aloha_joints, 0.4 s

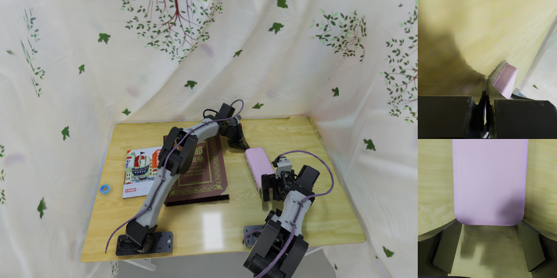R joints -39 48 15 -31 -36 -38, 170 -261 25, 64 25 -73, 19 -97 -16, 81. L joints -36 149 116 -26 41 -44, 379 -201 13, -6 -76 -65, -4 -65 76, 0. Camera -169 -17 908, 56 -1 -83, -6 -100 -3
[-0.623, 2.594, 2.029, -0.462, 0.708, -0.764, 0.00, -0.678, 0.844, 0.256, -0.548, -0.635, -0.668, 0.93]

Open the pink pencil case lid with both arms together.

[-0.624, 2.598, 2.031, -0.484, 0.713, -0.757, 0.00, -0.747, 0.946, 0.331, -0.613, -0.752, -0.717, 0.92]
